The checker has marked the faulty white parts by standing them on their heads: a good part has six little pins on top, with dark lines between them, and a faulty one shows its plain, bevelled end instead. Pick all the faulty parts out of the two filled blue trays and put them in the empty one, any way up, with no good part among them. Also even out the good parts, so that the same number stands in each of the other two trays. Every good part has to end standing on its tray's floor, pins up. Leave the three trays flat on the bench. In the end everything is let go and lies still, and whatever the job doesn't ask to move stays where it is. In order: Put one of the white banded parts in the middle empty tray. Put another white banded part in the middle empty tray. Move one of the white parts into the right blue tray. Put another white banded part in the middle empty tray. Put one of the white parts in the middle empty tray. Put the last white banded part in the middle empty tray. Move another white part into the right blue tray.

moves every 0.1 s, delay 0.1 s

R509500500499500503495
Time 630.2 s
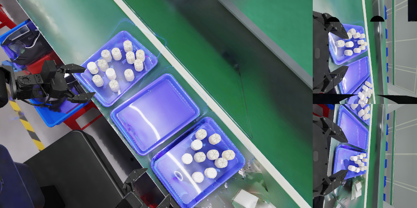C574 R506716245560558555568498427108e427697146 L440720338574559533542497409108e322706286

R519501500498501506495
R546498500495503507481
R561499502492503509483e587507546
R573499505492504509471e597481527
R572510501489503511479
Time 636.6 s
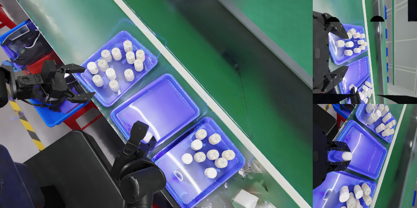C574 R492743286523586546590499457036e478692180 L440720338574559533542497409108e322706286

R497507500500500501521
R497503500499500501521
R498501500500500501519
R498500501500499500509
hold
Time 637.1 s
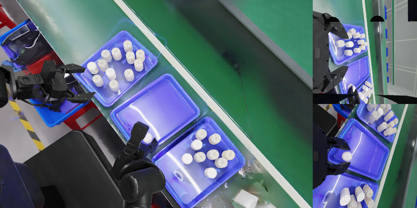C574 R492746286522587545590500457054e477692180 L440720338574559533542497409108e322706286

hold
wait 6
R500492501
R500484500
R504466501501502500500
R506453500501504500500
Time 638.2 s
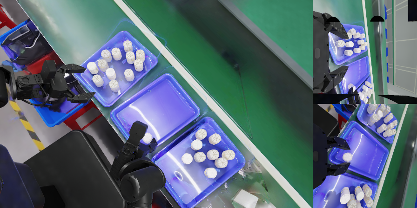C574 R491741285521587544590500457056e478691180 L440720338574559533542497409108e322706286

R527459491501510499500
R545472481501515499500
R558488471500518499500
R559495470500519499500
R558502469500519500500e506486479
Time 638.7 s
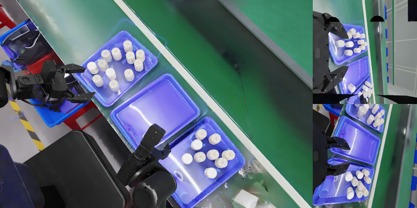C574 R507727278530586540579500439056e483686177 L440720338574559533542497409108e322706286

R557504469500518500500e506486481
R551507471499516500500
R543509476499514500500
R526513484499510500500
R515513490500507500500
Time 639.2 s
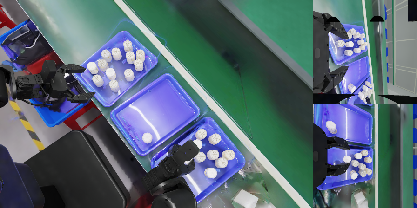C574 R531730265540586530560500420056e484682171 L440720338574559533542497409108e322706286

R505509496500503500500
R502504498
hold
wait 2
R501506500
R501512500
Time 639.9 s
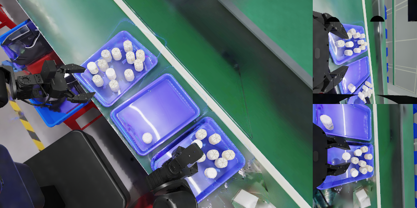C574 R533733264542586529557500418056e483683170 L440720338574559533542497409108e322706286

R499521499
R498527499
R498526499
R498522499
R499515499
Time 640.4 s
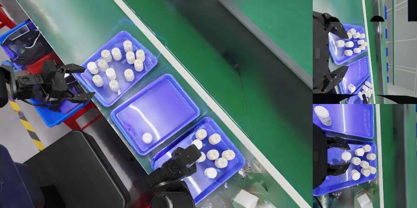C574 R534743264542586529557500418056e481685170 L440720338574559533542497409108e322706286

R499510499
R499504500500500501460
R499502500500500501460
R500501500500500500460
R500500500500500500465
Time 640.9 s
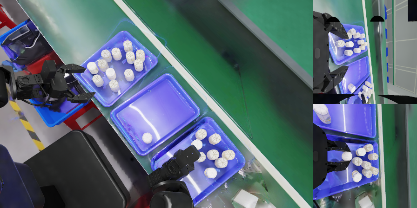C574 R533746264541587529557500418036e480686170 L440720338574559533542497409108e322706286

R500500500500500500465
R500500500500500500465
R500494500
R500487500
R501469501
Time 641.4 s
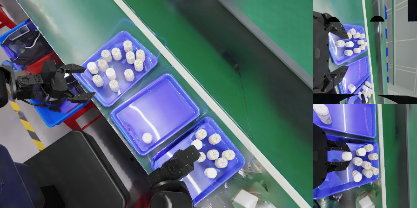C574 R533745264540587528557500418036e480686170 L440720338574559533542497409108e322706286

R503456501
R498451512501497498490
R491453522501493498490
R487470526501493499490
R489485524500495499490
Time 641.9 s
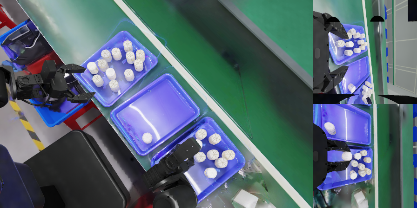C574 R530726269539587531561500421036e485682174 L440720338574559533542497409108e322706286

R493497513500497500490
R498498505
R502499499
R502499498
R502499498
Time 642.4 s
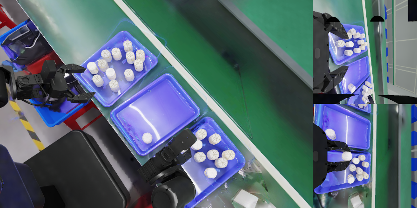C574 R527724274538587532564501423036e486682178 L440720338574559533542497409108e322706286

R501499499
R501500499
hold
R496500507500498500490
R491500515500497500490
R480500532500493500490
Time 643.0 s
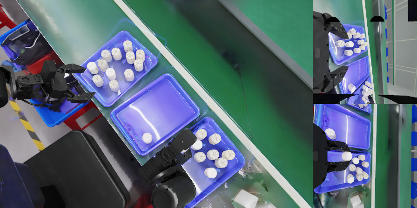C574 R527724275538587533565500424036e486682180 L440720338574559533542497409108e322706286

R473500543500490500490
R468503549500489500490e504499535
R469507549500490500490e502498536
R476520538500490500490
R483531527500491500490
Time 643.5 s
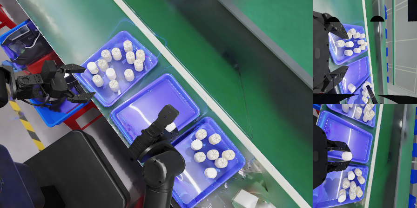C574 R514727295532586539576500436037e487683193 L440720338574559533542497409108e322706286

R492536510499494500490
R494535503499496501490
R498529499
R499524498
R499516499
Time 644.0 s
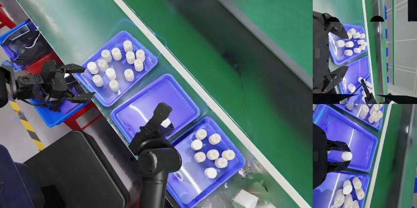C574 R511742300529586541581500442036e484686196 L440720338574559533542497409108e322706286

R499512499
R500506500500500500520
R499503500500500500520
R500501500500500500518
R500501500500500500509
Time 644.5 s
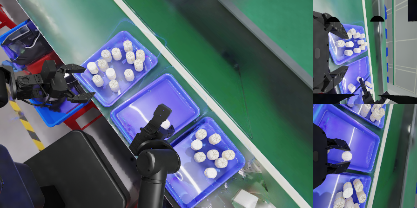C574 R511746300529587541582500442050e483687195 L440720338574559533542497409108e322706286

hold
hold
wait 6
R500492500 L496498504501500501500
R500483500 L493496508502500502500
R501463501501499499500 L482496522501500503500
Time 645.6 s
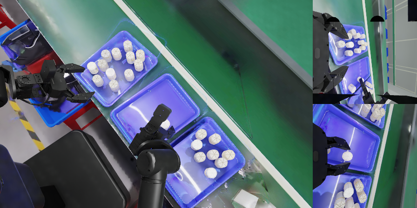C574 R510745300529587540581500442056e484686196 L439720339573559533542498409108e321705287

R501449502501497499500 L473497534499500503500e485489524
R484456518503492498500 L464499547499499504500e477483530
R467471532504488497500 L458501553500498506500
R450488540504485498500 L463501545500498505500
R449495541504485498500 L469501537499499504500
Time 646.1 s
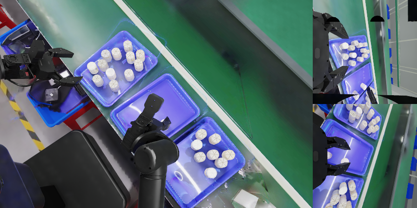C574 R502728307526585546588500452056e486683201 L425719356570564531541499409108e315700297

R448498540504485499500e486507529 L479501525e483482514
R448498540504486499500e486505529 L486500518e485484510
R447499540504486499500 L491502508
R448499539504486499500 L496501502
R449499539504486499500 L500500500
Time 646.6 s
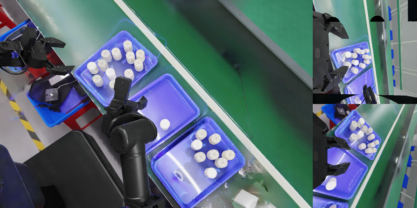C574 R477728327515581557597500475056e480685215 L417719365568566531542499409108e309693303

R449500539504486499500
R455504535503487500500 Le495494505
R461508530503489500500e495489521 Le494492506
R477511518502493499500e500491512 L498501502
R487512509501495499500
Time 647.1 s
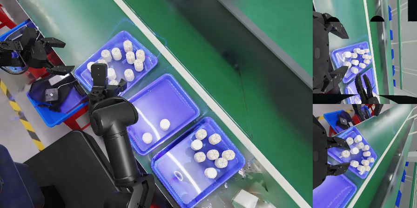C574 R456730344502577564600501496056e476682226 L417719365568567531542499409108e307692303

R496507503
R498502501
R499498501
R499498501
hold
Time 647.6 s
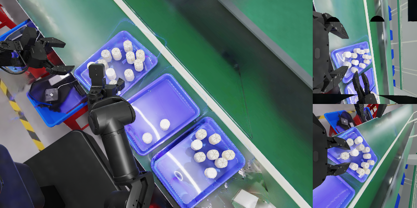C574 R454733345501577564600500499056e476682227 L417719366568567531542499409108e307692304

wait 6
R499506500
R499512501
R498522500
R499529499
R499528498
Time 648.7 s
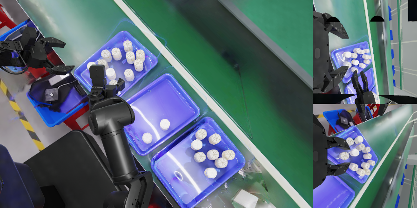C574 R454737347501576565600500499056e476682227 L417719366568567531542499409108e307691304

R500524497e501501498
R501516498e503498499
R502512498
R502506499499500499460
R502503499500500500460
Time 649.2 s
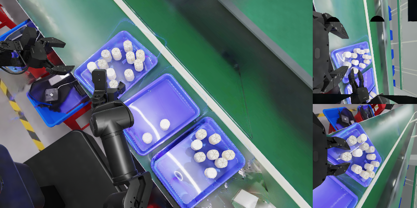C574 R453745346500576565600500499052e475683226 L417719366568567531542499409108e307691304

R500501500500500500460
R501501499500500500463
R501501499500500500463
R500502499500500500463
R500495499
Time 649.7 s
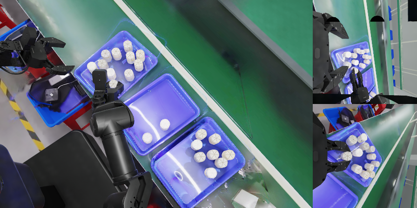C574 R454746346500576565600500499038e476683226 L417719366568567531542499409108e307691304

R500487499
R502470500
R504457501
R512451493501503499490
R518453483501505500490
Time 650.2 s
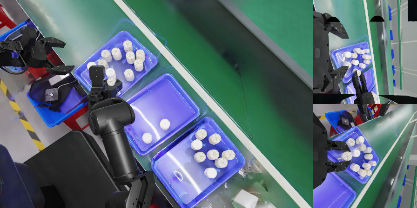C574 R454734344501577564600500499038e478680226 L417719366568567531542499409108e307691304

R520471481501505500490e516492484
R519487483501504500490e515494483
R511498489
R505499497
hold
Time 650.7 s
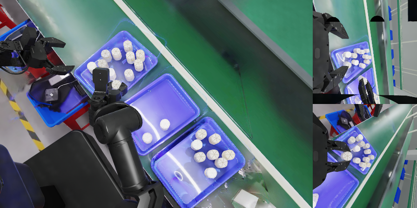C574 R461724337505577564600500493038e484678220 L417719366568567531542499409108e307691304

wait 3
R507499492500501500490
R513499484500503500490
R528500469500506499490
R535501458500508500490
R542502451500510500490
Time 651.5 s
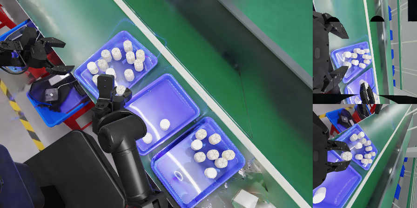C574 R468724329508577564599500487038e486678212 L417719366568567531542499409108e307691304

R542501450500510500490
R542501449500510500490
R542501449500510500490e501500447
R542502448500510500490e498497447
R542502448499510500490
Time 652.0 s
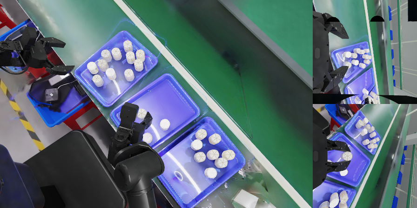C574 R489723304519576562595500470038e490678186 L417719366568567531542499409108e307691304

R543501448499510500490
R542500449500509500490
R542501448500510499490
R543502447499510499490e489479454
R542502447499510500490e488476458
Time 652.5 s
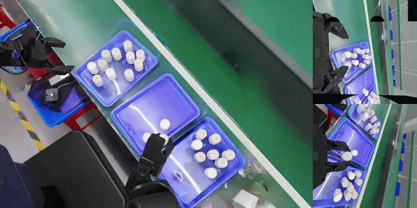C574 R510723279529576558589501455038e488668160 L417719366568567531542499409108e307691304

R543501447499510500490
R542502447499510500490
R543503447499510499490
R542504446498510499490
R542504446498510500490
